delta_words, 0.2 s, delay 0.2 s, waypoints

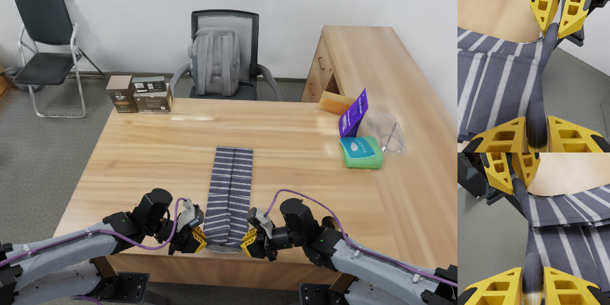R 47 710 187, -88 47 -2, 23 46 86, 11. L -75 712 194, 86 50 -14, 13 -47 -87, 12. Camera 818, 0 81 58, 100 0 0

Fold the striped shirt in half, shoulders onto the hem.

R left 1 up 16 near 49 tipnear 14 cw 1 tipright 1 close 11 L left 9 up 22 near 50 tipnear 12 tipleft 3 close 12
